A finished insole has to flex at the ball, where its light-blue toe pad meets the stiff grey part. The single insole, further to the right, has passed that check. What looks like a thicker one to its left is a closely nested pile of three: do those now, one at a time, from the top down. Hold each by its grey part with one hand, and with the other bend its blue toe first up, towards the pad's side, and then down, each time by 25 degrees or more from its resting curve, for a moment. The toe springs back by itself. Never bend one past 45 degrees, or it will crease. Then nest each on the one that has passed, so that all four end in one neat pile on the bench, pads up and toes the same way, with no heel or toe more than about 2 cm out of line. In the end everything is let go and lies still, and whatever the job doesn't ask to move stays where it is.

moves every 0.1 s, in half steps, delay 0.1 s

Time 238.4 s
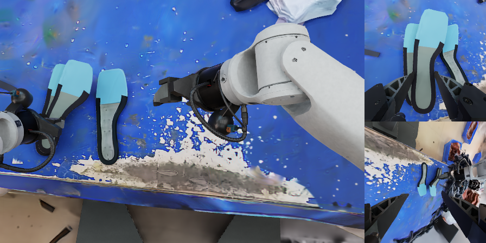C571 R498673318439579510421441485082e597630259 L430716326524587543595486474050e388628229

L557462484507538491490
L557460490507538491490
L557458490507536491490
L560456494509536491490
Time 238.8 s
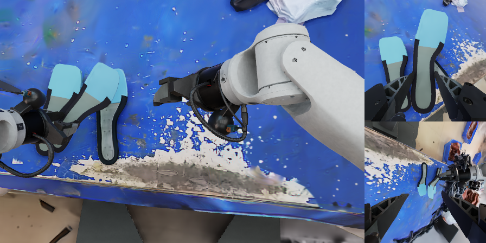C571 R498673318439579510421441485082e597630259 L442708323542583538583482448050e384621232

L560458492507536491490
L560456492507536489490
L560454496509538489490
L560456494509538489490
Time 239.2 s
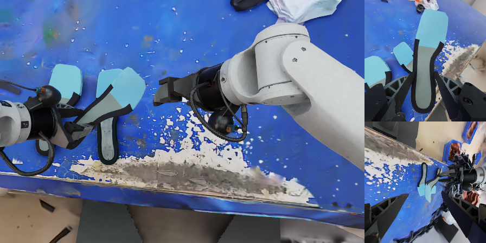C571 R498673318439579510421441485082e597630259 L454700320556578528565480427050e384619235

L560454498509536489490
L560454498509536489490
L562452499509536489490
L558456500509536489490
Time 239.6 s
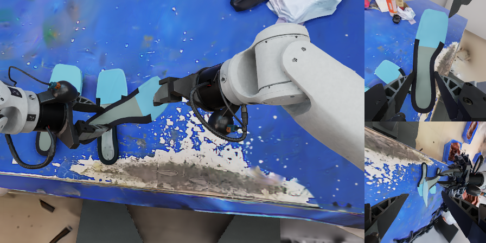C571 R498673318439579510421441485082e597630259 L466691317568572515541480411050e386621241

L556458502509536487490
L538468503507526491490
L527478506506514494490
L512488503502506496490
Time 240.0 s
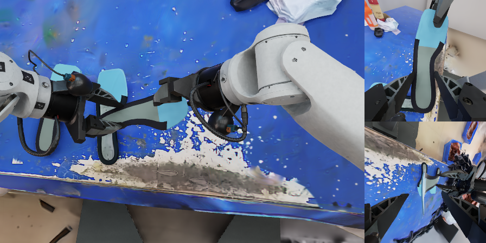C571 R498673318439579510421441485082e597630259 L475685317574567503520483403050e389625246

L506496502
hold
hold
hold
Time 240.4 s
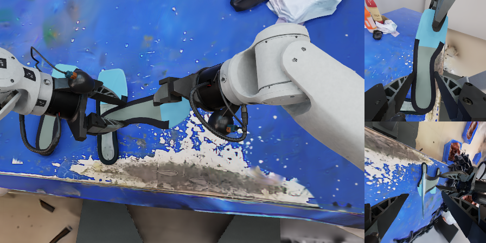C571 R498673318439579510421441485082e597630259 L476684317575566502518483403050e389626248

R500500500500500500460 L500496500
R500500500500500500460 L498494502
R500500500500500500460 L498492504
R500500500500500500460 L498494504
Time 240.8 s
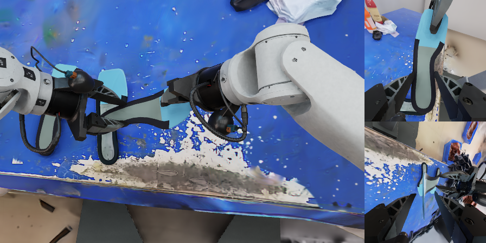C571 R498673318439579510421441485043e597630259 L476683317575566502517483403050e389625248

R500500500500500500463 L498496502
R500500500500500500479
hold
hold
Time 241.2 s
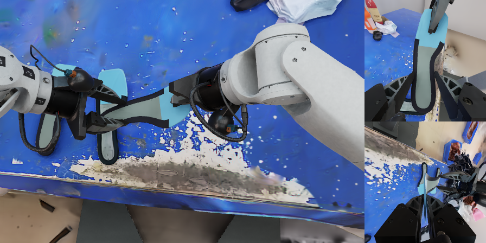C571 R498673318439579510421441485005e597630260 L476683317575566502517483403050e389625248

hold
R498502500501500490497 L500498502501498510490
R496506500500500478497 L502498502500500522490
R494506500502498474497e479476544 L502494504500500526490
R496506502502498474497e479474544 L506492504502500524490
R500506502503500480497 L506492504501500518490
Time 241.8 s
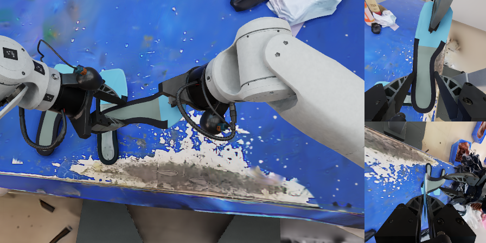C571 R497673318450586510414452484005e594628265 L476683317564576501521484403050e390624251

R498508500501500480497 L506494506501502516490
R498510498500500478497 L508494503501502518490
R500508500501500482497 L508492503503502516490
R502508500499500492497e497476518 L508492503502502506490
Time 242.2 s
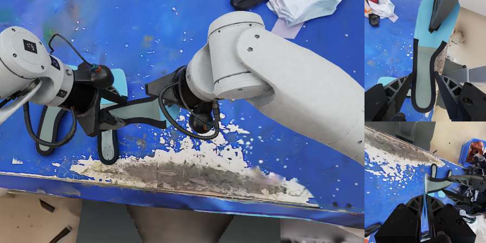C571 R496674318462592511408464484005e589625272 L476683317553585501522487403050e391624255

R504508500e505478510 L506494504
R506508498 L506494502
R504508496 L506494500
R504510496 L506496500
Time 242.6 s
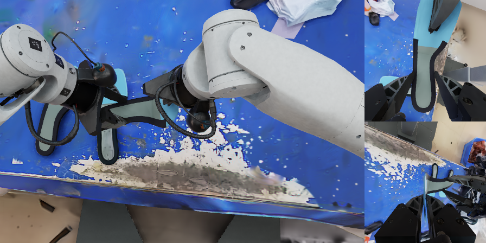C571 R496673319464592512408466483005e590622273 L476682318552586502523488403050e392624256

R504510496 L506496500
R504510496 L506496500
R504510496 L506496500
R506506496498500506496 L502498498499500490490
R508504495497500516496 L500500498501500482490
R506504494497500518497 L496504496499500480490
R506506494497500520497 L496506494498500478490
R504502494498500524497 L494506494498500474490
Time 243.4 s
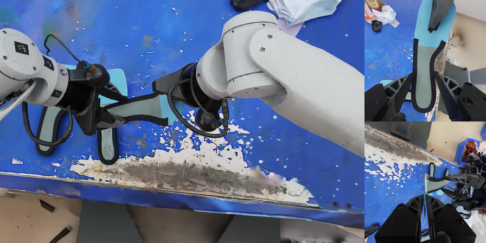C571 R498673319454588512412456484005e594623269 L477682319561579503520487403049e390624252

R503502492496500522497 L493508492498498476490
R501502492496500526497 L493510492498498474490
R500498494496500532497 L494510494498500468490
R499502492495500520497e520498476 L495510492497500480490
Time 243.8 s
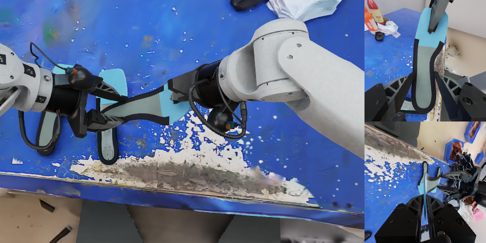C571 R499672319438578511422440484005e599625261 L476682319576565503517485403049e389625248

R497502492497500520497e516496479 L498512494497498480490
R496494496498500530497 L500510498500498470490
R495498492497500534497 L502514494498498468490
R491496493496498532497 L502514494496500470490
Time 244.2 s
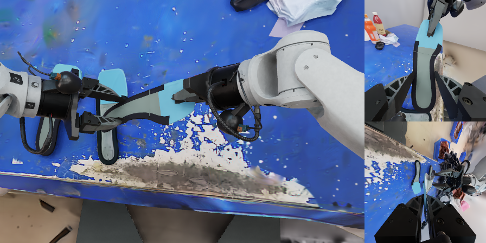C571 R499671319425566511434427485005e603626256 L476682319587549504514483402049e390628246

R489496493495498520497 L502512494497500484490
R491496493497500508496 L502510494
R489492493e502494502 L500508494
R487492493 L500506494
